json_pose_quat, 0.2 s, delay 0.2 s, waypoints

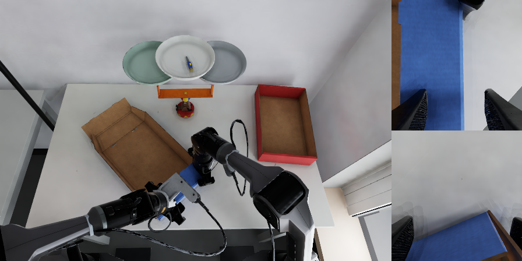R 292 -36 22, -6 8 -100, -96 -29 3, 93. L 173 45 89, 28 -28 -92, -71 -70 0, 55. Camera -3 1 850, 48 -3 -87, 1 -100 3
{"right": {"position": [0.292, -0.036, 0.022], "rotation": [0.014, -0.802, 0.596, 0.046], "gripper": 0.093}, "left": {"position": [0.173, 0.045, 0.089], "rotation": [0.078, 0.902, -0.379, 0.189], "gripper": 0.055}}

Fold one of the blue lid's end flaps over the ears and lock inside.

{"right": {"position": [0.299, -0.036, 0.024], "rotation": [0.026, -0.800, 0.598, 0.033], "gripper": 0.094}, "left": {"position": [0.183, 0.048, 0.062], "rotation": [0.077, 0.906, -0.364, 0.202], "gripper": 0.048}}
